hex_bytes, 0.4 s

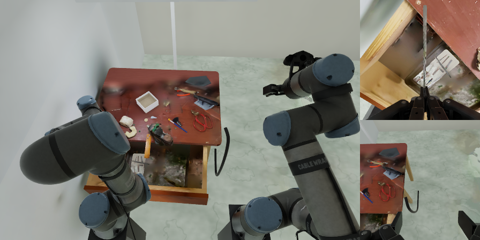R 353 629 535, 1 87 50, 100 2 -5, 88. L -367 1022 520, 17 96 -23, 76 2 65, 3. Camera 1068, -2 83 56, 100 2 0

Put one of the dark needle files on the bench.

800800800800800800000A796D98159D6806D07FFF
